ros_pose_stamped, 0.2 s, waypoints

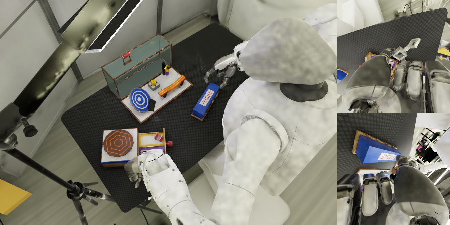R 361 -102 104, -27 56 -79, -95 -29 13, 65, tips -50 -60 202, -46 -135 202, -18 -77 99, 1 -78 93, 19 -85 82. L 243 463 66, -18 14 -97, 88 47 -10, 30, tips -47 78 196, -46 118 198, -21 74 101, -1 77 95, 18 83 84. Camera -48 557 1043, 40 -33 -86, -64 -76 0
right_pose: {position: {x: 0.3615, y: -0.1016, z: 0.1039}, orientation: {x: -0.747, y: 0.579, z: 0.295, w: 0.143}}
right_gripper: {position: 0.0654}
right_thumb: {thumb_x: -0.0496, thumb_y: -0.0595, thumb_z: 0.2023}
right_index: {index_x: -0.0456, index_y: -0.1353, index_z: 0.2020}
right_middle: {middle_x: -0.0184, middle_y: -0.0769, middle_z: 0.0994}
right_ring: {ring_x: 0.0013, ring_y: -0.0783, ring_z: 0.0931}
right_little: {little_x: 0.0190, little_y: -0.0848, little_z: 0.0818}
left_pose: {position: {x: 0.2433, y: 0.4627, z: 0.0658}, orientation: {x: -0.516, y: -0.849, z: -0.012, w: 0.115}}
left_gripper: {position: 0.0304}
left_thumb: {thumb_x: -0.0473, thumb_y: 0.0785, thumb_z: 0.1965}
left_index: {index_x: -0.0463, index_y: 0.1180, index_z: 0.1980}
left_middle: {middle_x: -0.0209, middle_y: 0.0740, middle_z: 0.1012}
left_ring: {ring_x: -0.0010, ring_y: 0.0766, ring_z: 0.0947}
left_little: {little_x: 0.0175, little_y: 0.0830, little_z: 0.0835}

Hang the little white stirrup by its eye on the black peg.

right_pose: {position: {x: 0.3532, y: -0.0872, z: 0.1446}, orientation: {x: -0.706, y: 0.598, z: 0.356, w: 0.129}}
right_gripper: {position: 0.0680}
right_thumb: {thumb_x: -0.0495, thumb_y: -0.0596, thumb_z: 0.2023}
left_pose: {position: {x: 0.2502, y: 0.4544, z: 0.1048}, orientation: {x: -0.537, y: -0.834, z: 0.035, w: 0.126}}
left_gripper: {position: 0.0000}
left_thumb: {thumb_x: -0.0473, thumb_y: 0.0784, thumb_z: 0.1965}
